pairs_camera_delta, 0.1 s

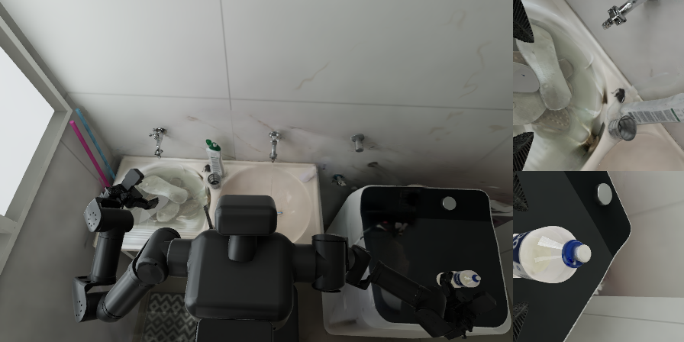R 776 412 1153, 60 -31 73, 67 69 -26, 95. L -436 78 1282, 29 -9 95, 72 68 -15, 95. Camera 1363, 1 -49 -87

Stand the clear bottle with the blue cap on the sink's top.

R: position x=+14 y=-9 z=+17 rotation rx=+0.1 ry=-0.1 rz=-0.4 grip=-4 | L: position x=-45 y=+11 z=-4 rotation rx=-5.9 ry=-3.1 rz=+14.4
